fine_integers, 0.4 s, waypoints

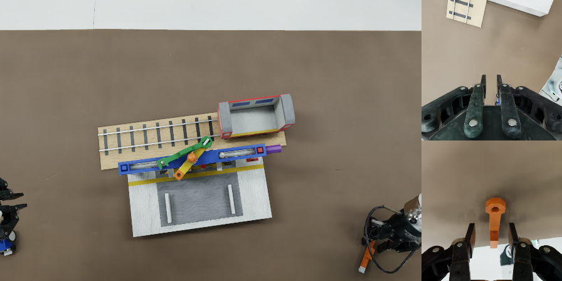R 286 -454 21, -51 26 -82, -45 -89 0, 43. L 420 403 263, 1 1 -100, -92 -39 -1, 20. Camera 454 15 873, 15 -1 -99, 0 -100 1
28612,-45404,2071,-27894,6673,8838,4261,41960,40266,26292,-26091,17292,-61,1991

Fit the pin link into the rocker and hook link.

28314,-45558,1838,-27825,6820,8897,4234,41976,40269,26298,-26122,17304,-12,2012
